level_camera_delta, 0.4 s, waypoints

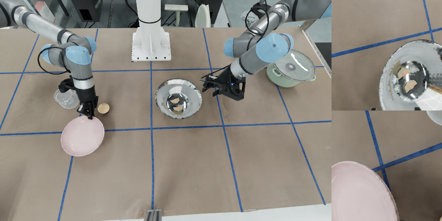R -343 711 288, -11 89 -45, 22 46 86, 15. L 221 603 371, -33 94 7, -92 -34 20, 55. Camera 807, 3 91 41, 100 -3 0

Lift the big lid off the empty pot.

R502484507500499501514 L500500500501500501501
